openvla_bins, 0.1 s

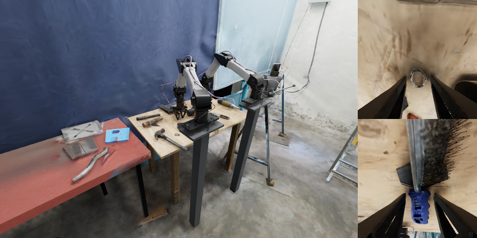R 241 -134 1492, 2 87 49, -65 -36 67, 53. L 10 -10 1288, 1 87 49, 74 -33 58, 45. Camera 646, 0 -87 -50

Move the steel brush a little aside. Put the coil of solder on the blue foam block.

128 128 128 128 128 128 152 128 128 128 128 128 128 131
